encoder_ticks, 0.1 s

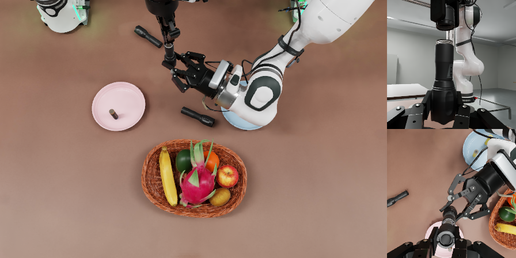R joints 34 10 20 -88 -2 96 -60, 367 -45 396, -3 0 -100, 91 42 -3, 27. L joints -13 42 -25 -107 -93 93 147, 364 -52 274, -44 -85 27, -89 46 -1, 38. Camera 856 33 1050, -33 -2 -94, 0 100 -2
2430,2162,2279,1044,2020,3143,1361,27,1904,2529,1765,826,988,3109,3715,38

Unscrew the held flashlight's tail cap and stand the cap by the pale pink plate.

2431,2159,2278,1043,2013,3140,1370,0,1906,2532,1765,825,989,3104,3715,0
